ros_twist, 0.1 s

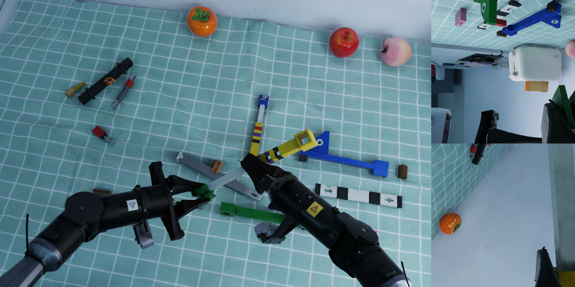R 305 -15 270, 62 76 -22, -23 44 87, 33. L 255 73 207, 42 -79 -45, 88 47 1, 23. Camera -5 3 1022, 41 6 -91, 15 -99 0

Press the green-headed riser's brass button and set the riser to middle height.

right_twist: {linear: {x: 0.008, y: -0.009, z: -0.019}, angular: {x: -0.04, y: 0.00, z: -0.04}}
right_gripper: {position: 0.000}
left_twist: {linear: {x: 0.009, y: 0.007, z: 0.001}, angular: {x: 0.04, y: 0.00, z: 0.04}}
left_gripper: {position: 0.000}
